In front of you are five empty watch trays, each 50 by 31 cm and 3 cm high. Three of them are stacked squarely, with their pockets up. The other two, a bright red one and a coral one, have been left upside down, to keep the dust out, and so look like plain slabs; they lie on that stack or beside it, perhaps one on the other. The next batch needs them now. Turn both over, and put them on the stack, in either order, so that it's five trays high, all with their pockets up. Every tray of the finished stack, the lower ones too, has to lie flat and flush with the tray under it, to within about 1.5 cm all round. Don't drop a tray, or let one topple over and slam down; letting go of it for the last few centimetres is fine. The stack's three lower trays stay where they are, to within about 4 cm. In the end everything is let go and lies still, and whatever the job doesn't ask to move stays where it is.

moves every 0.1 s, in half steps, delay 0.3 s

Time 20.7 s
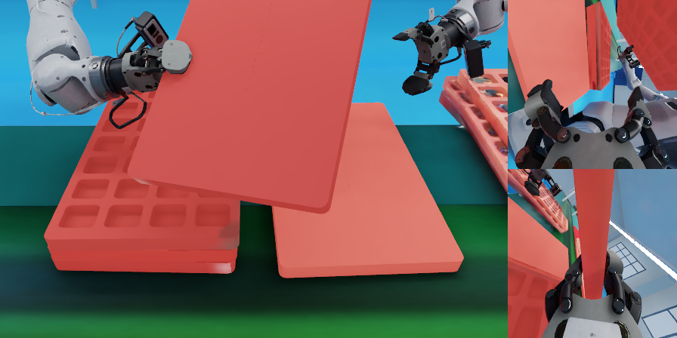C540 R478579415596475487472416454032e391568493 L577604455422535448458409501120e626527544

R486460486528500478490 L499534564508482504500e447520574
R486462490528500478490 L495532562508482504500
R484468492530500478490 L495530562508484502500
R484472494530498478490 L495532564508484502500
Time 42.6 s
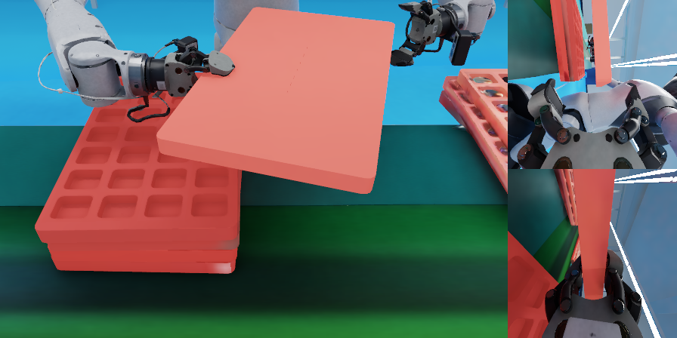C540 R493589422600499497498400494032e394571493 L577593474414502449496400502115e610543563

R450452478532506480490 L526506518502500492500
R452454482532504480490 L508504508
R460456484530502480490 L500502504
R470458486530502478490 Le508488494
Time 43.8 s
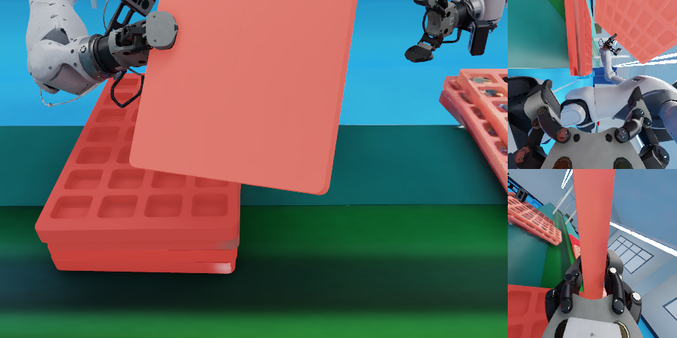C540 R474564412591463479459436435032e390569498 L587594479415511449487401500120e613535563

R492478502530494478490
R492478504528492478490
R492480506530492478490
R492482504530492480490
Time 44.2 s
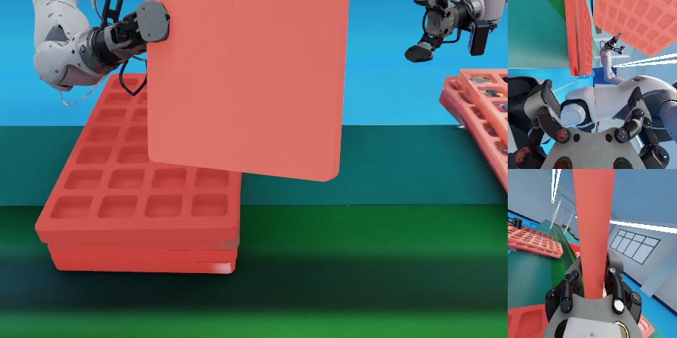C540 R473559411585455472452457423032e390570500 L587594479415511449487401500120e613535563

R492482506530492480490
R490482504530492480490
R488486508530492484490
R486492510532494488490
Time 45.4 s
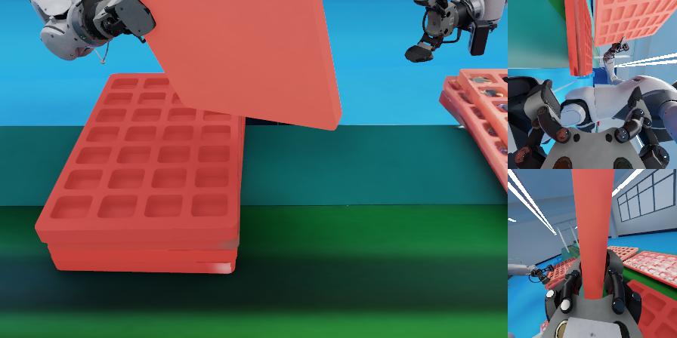C540 R464553413577465446459538417032e376555512 L587594479415511449487401500120e613535563

R474512520536494502490
R472516522536494500490
R470520522536494500490
R470520522536492502490
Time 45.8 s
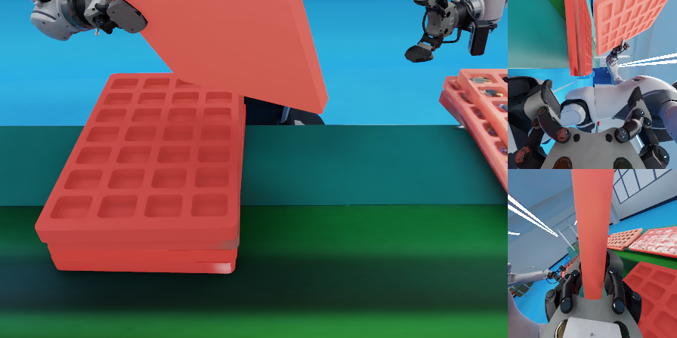C540 R460555415578477442462557427032e371543515 L587594479415511449487401500120e613535563

R468522524538492502490
R468522524538494500490
R462530524536492502490
R456534524534488502490
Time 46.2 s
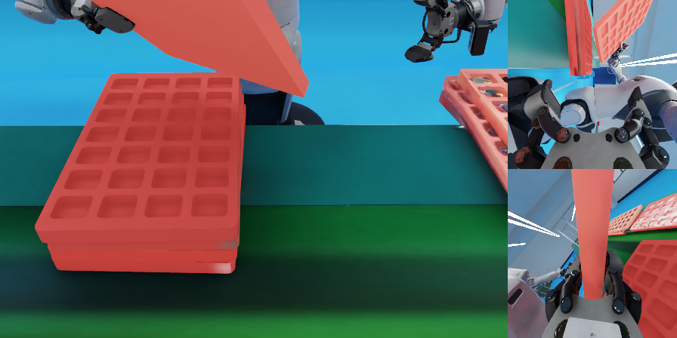C540 R453558419580492441466575444032e367524515 L587594479415511449487401500120e613535563

R444540518528486502490
R440542513522484500490
R444538510518486500490
R468520504508494500490
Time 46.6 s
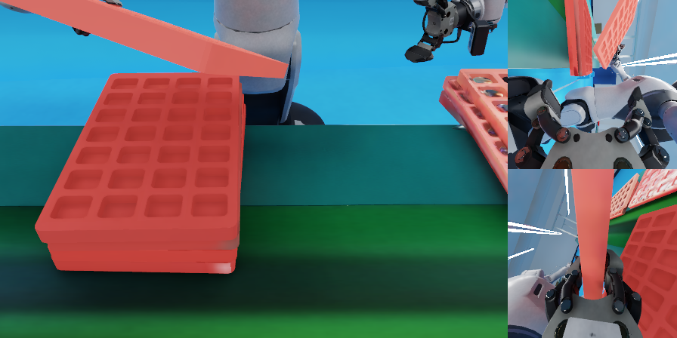C540 R444565424585509449469588464032e368510513 L587594479415511449487401500120e613535563

R476516504506496498490e496530510
R476518508506492498490e494540512
R472516502506494498490
R478510500504496498490
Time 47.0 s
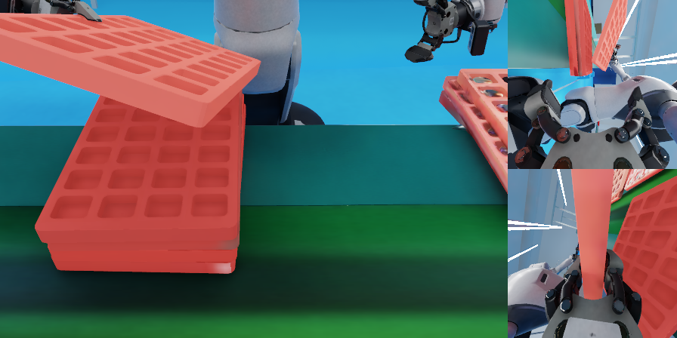C540 R436571426589514456471591470032e368511513 L587594479415511449487401500120e613535563

R484508500504496498490
R488508500504496498490
R490506500
R490504500502498498490
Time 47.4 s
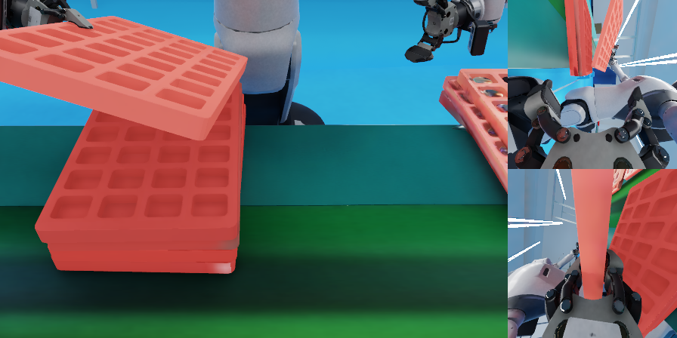C540 R431574427591516461472592473032e367517514 L587594479415511449487401500120e613535563

R492504502
R492506500502498498490
R494504500e500522502
hold
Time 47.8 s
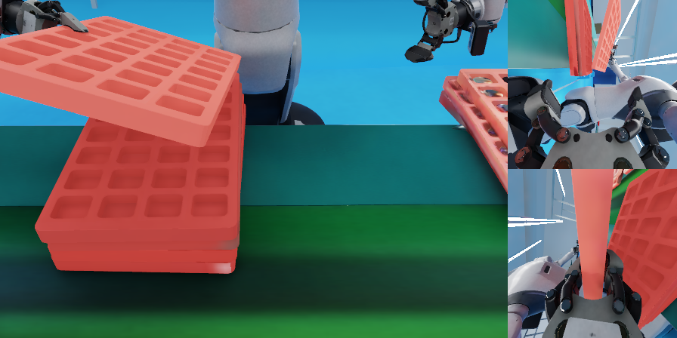C540 R428576428592517464473593475032e367520514 L587594479415511449487401500120e613535563

R500496498
hold
hold
hold
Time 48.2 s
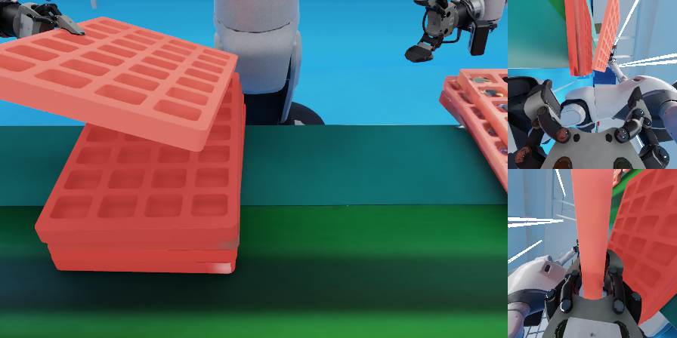C540 R427577428592517465473593476032e367523515 L587594479415511449487401500120e613535563

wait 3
R488526502512496498490
R474552504524494496490
R476548498520498496490
R478540494516498496490
R480540498516496496490
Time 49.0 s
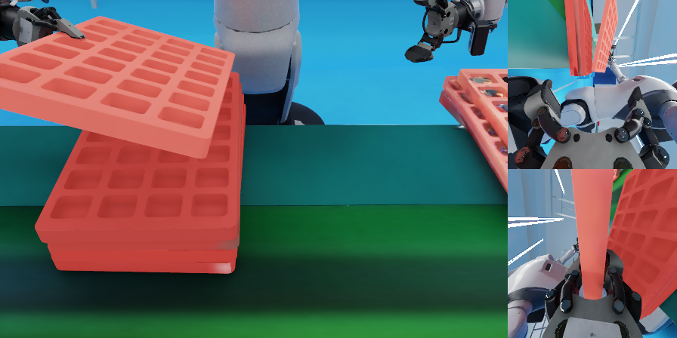C540 R426581429593519468474595481032e367526515 L587594479415511449487401500120e613535563

R482540496514498496490
R488526496510500498490
R494524498506500498490
R496522500
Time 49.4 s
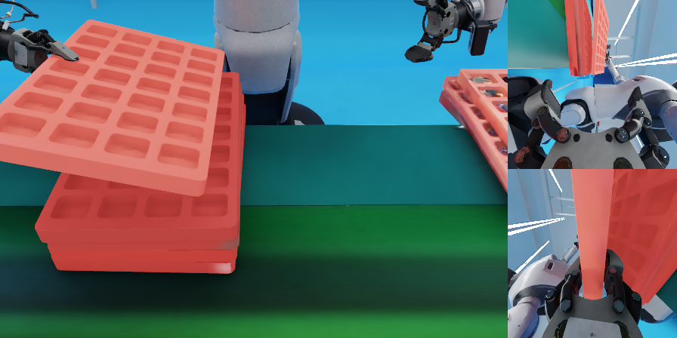C540 R420591429594521474477597495032e369539514 L587594479415511449487401500120e613535563

R498524500504500500490
R498518500
R498514500504498500490
R498514502
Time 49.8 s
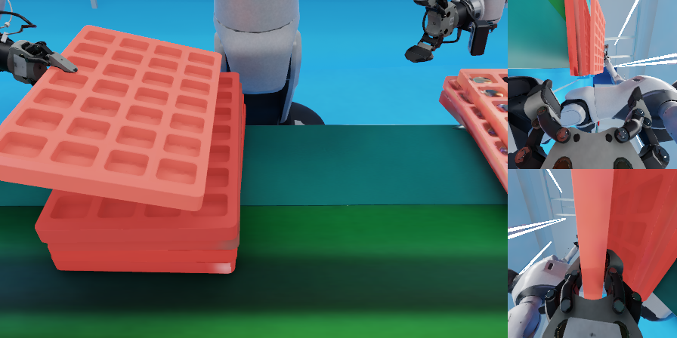C540 R419595429594521474477597497032e371544513 L587594479415511449487401500120e613535563

R498514500
R498516500504500500490
R498510500
hold
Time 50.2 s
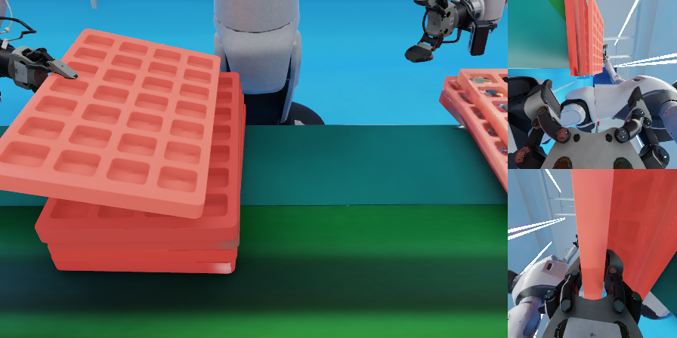C540 R419598429594522475477597499032e372546512 L587594479415511449487401500120e613535563

hold
hold
hold
hold
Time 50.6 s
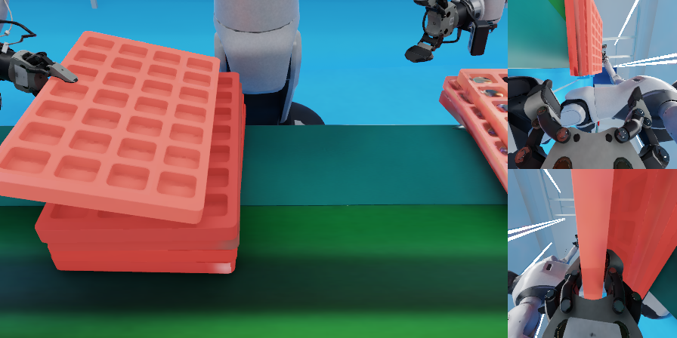C540 R418599429594522475477597500032e372547511 L587594479415511449487401500120e613535563

R504528500500500516540
R506554500500500530540
R506560504500498534540
R506560504500498534523
R504550504500498524509
R502542504500498514500
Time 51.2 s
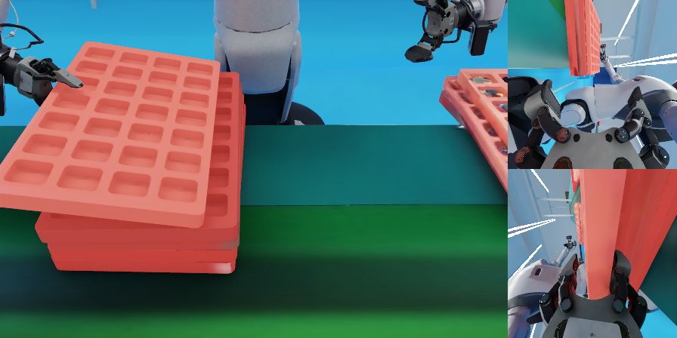C540 R419607428590535475464593500064e372546511 L587594479415511449487401500120e613535563

R492530502500500506500
R482520502
R460500500
R446484500
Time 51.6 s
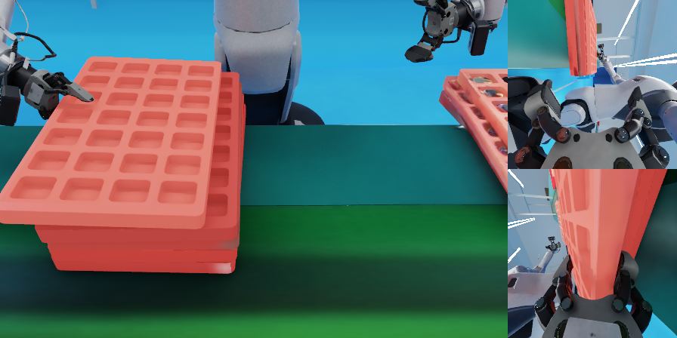C540 R419617429584548475450587499079e372546511 L587594479415511449487401500120e613535563

R442470487
R444462478
R466464464
R488470454
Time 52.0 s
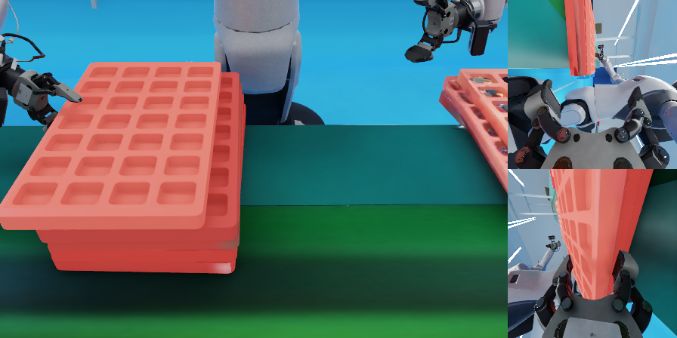C540 R411615429585548476451587499079e372547510 L587594479415511449487401500120e613535563

R508482464
R516488474
R520496490
R524498498
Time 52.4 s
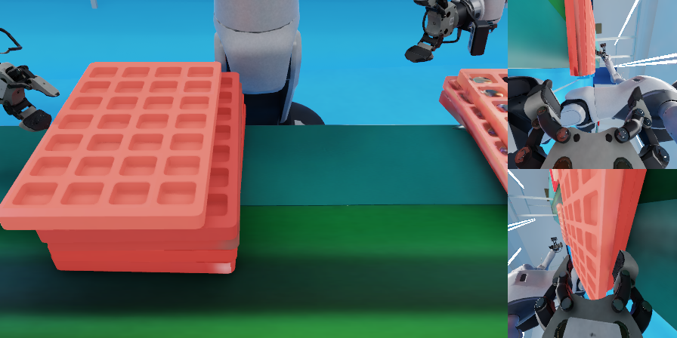C540 R407609422584548476450587499079e373547507 L587594479415511449487401500120e613535563

R528500502
R528502504
R534502506
R532504508
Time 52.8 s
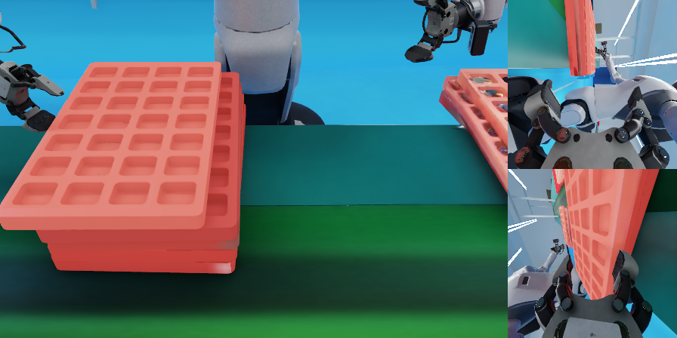C540 R411607419584547475451587499079e374548506 L587594479415511449487401500120e613535563

R526506508
R514506508
R512506508
R514506506
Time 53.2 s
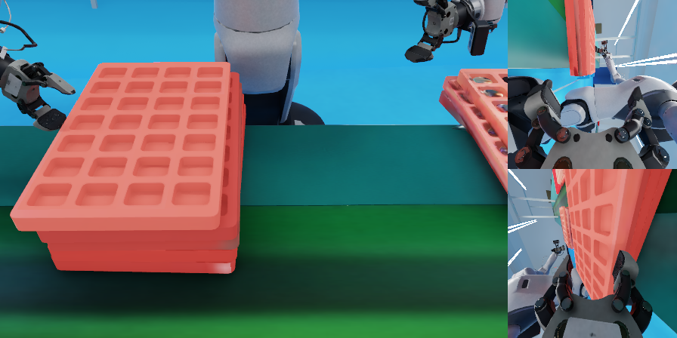C540 R417606418584547474451587499079e373547507 L587594479415511449487401500120e613535563

R516506506
R516506506
R516506508
R514506508e496490500
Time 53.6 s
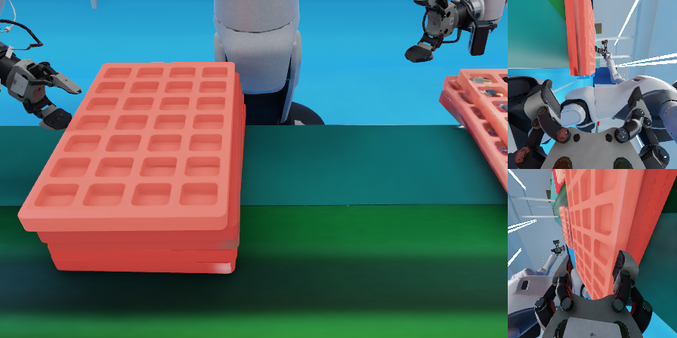C540 R420606418584548474450587499079e373547507 L587594479415511449487401500120e613535563

R508508508
R502506506
R498502504
R498502504
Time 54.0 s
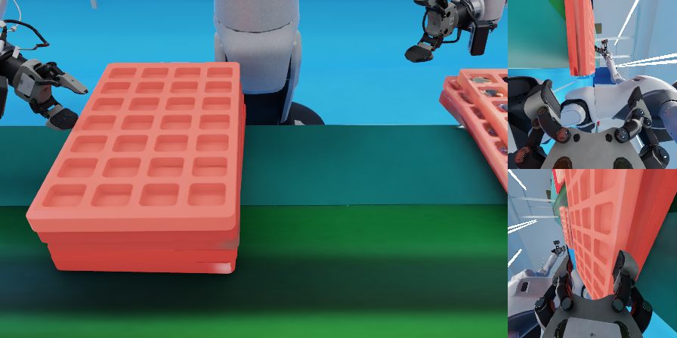C540 R423606419584548475450587499079e373546507 L587594479415511449487401500120e613535563

R498504504
R498504502
R498502502
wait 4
R482470500
R466440502
R460418498
R466412500
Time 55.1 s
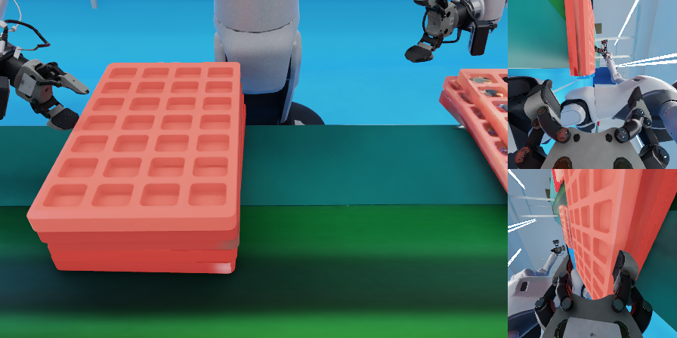C540 R422605420585548476451587500079e372544508 L587594479415511449487401500120e613535563

R474410504
R478410508
R486444504
R494480500
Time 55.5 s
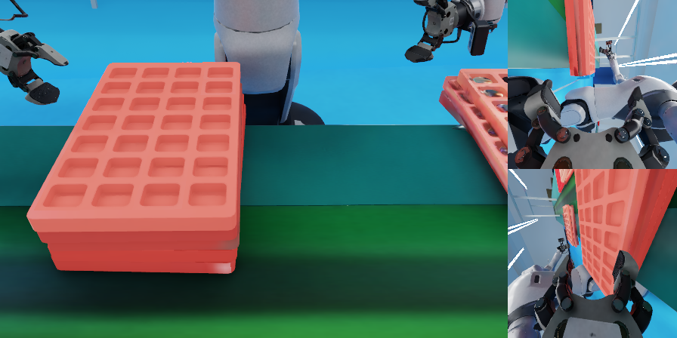C540 R415588421584548476451587500079e369536510 L587594479415511449487401500120e613535563

hold
hold
hold
hold
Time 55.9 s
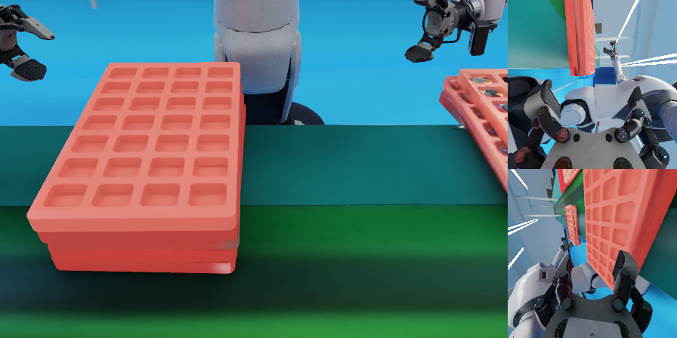C540 R414581421584548475450587499079e368531512 L587594479415511449487401500120e613535563

hold
hold
hold
hold
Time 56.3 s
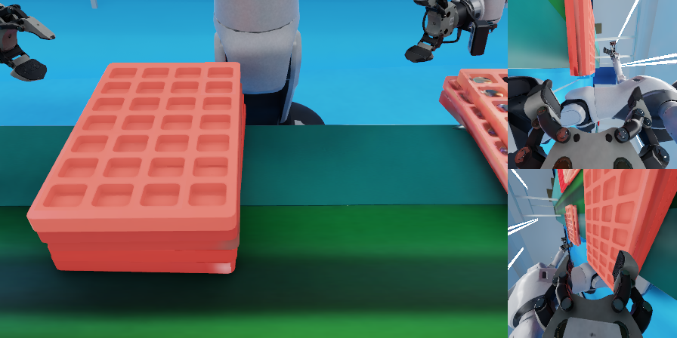C540 R414581421584548475450587499079e368531512 L587594479415511449487401500120e613535563

hold
hold
hold
hold
